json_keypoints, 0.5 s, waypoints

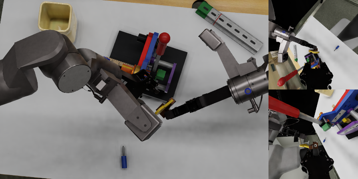R 291 -76 171, -41 84 -34, 22 -28 -94, 22. L 318 -17 217, -3 -53 -85, -73 59 -34, 33. Camera 149 -7 1087, 20 2 -98, 10 -99 0
{"right": {"points": [340.6, -176.9, 212.1, 286.8, -69.8, 190.3, 295.9, -81.4, 151.1]}, "left": {"points": [320.9, 46.1, 318.4, 298.1, -1.6, 207.4, 336.9, -33.0, 225.7]}}

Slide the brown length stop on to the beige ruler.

{"right": {"points": [341.6, -177.7, 213.8, 290.0, -74.1, 180.6, 294.5, -79.8, 161.9]}, "left": {"points": [314.3, 21.2, 275.0, 292.3, -25.7, 163.4, 330.7, -59.0, 183.2]}}
